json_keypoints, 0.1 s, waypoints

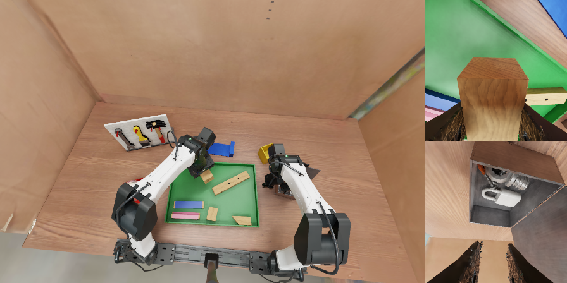R 308 -327 116, 2 -62 -79, 100 7 -3, 24. L 331 65 125, 4 -13 -99, 55 -83 13, 48. Camera 62 10 881, 48 3 -87, 8 -100 1
{"right": {"points": [306.2, -253.6, 210.5, 286.3, -329.1, 116.7, 330.3, -325.8, 115.1]}, "left": {"points": [326.2, 81.0, 243.7, 349.6, 37.5, 129.2, 312.5, 93.3, 120.4]}}

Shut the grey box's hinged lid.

{"right": {"points": [306.4, -249.8, 224.3, 290.6, -325.4, 129.7, 335.9, -322.0, 130.3]}, "left": {"points": [330.3, 90.9, 203.1, 339.1, 78.2, 83.5, 326.2, 98.5, 82.8]}}
